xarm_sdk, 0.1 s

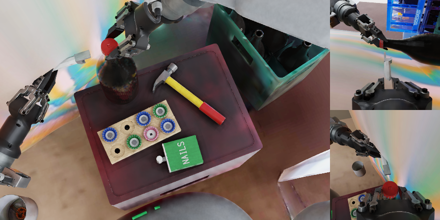R 492 -41 637, 14 60 -79, 97 -24 -1, 36. L 502 76 613, 62 -77 11, -3 -17 -99, 16. Camera 136 -25 1389, 25 -10 -96, -36 -93 0
right.set_servo_cartesian([491.6, -40.6, 637.1, -179.0, -38.0, 75.7])
right.set_gripper_position(314)
left.set_servo_cartesian([501.8, 75.6, 612.7, -83.5, -7.2, -141.9])
left.set_gripper_position(137)

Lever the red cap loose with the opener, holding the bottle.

right.set_servo_cartesian([493.2, -42.1, 618.5, -178.7, -37.6, 75.4])
right.set_gripper_position(0)
left.set_servo_cartesian([501.8, 75.7, 612.7, -83.5, -7.3, -141.8])
left.set_gripper_position(0)
